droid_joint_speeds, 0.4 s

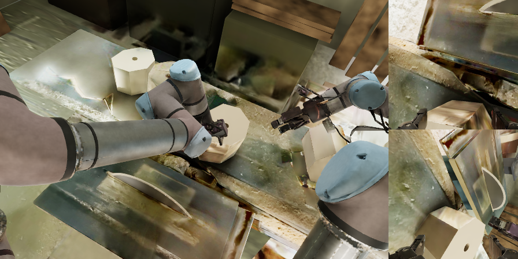R joints 74 -55 71 -73 -53 -62, 649 -227 181, -25 69 -68, -48 52 71, 88. L joints 52 -65 97 -134 -108 -43, 556 -12 125, -2 -36 -93, -7 93 -36, 88. Camera 18 -4 868, 62 5 -78, 22 -97 11

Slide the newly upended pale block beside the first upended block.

[-0.09, -0.15, 0.20, -0.20, 0.01, -0.17, 0.00, -0.20, -0.08, 0.11, -0.09, 0.37, -0.33, 0.00]
